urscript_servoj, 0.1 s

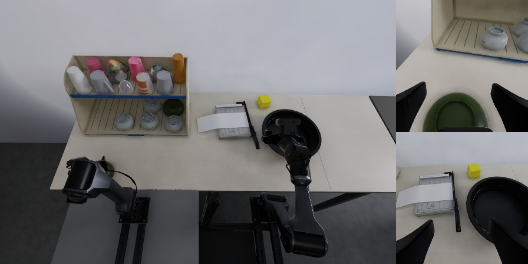R joints -7 50 -44 9 40 -11, 261 -322 281, 76 -2 -65, -2 -100 0, 80. L joints 89 94 -20 87 -58 -22, 201 512 118, 85 19 -49, 19 -98 -4, 94. Camera -181 33 1017, 52 -2 -86, -1 -100 2
servoj([-0.1181, 0.8707, -0.7693, 0.1518, 0.6975, -0.1978]) # right
rq_move(51) # right
servoj([1.5501, 1.6430, -0.3562, 1.5256, -1.0053, -0.3810]) # left
rq_move(15) # left

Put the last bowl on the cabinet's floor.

rq_move(49) # right
servoj([1.6247, 1.6588, -0.3595, 1.6002, -1.0482, -0.3852]) # left
rq_move(13) # left
